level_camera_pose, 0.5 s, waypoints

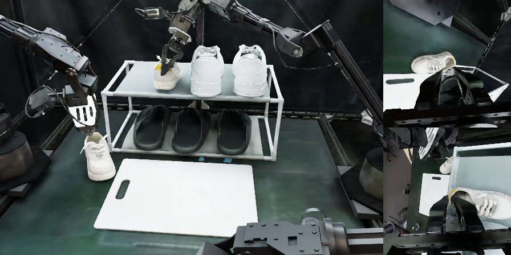R -75 335 928, -47 81 -35, -12 33 94, 10. L -270 468 854, -12 90 41, -28 -43 86, 28. Camera 582, 0 48 88, 100 -1 0
R481584482453581465488533594010 L432617463488590541472457586028

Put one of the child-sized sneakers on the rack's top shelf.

R482586481458583463486534593000 L432617464487590541472457586030
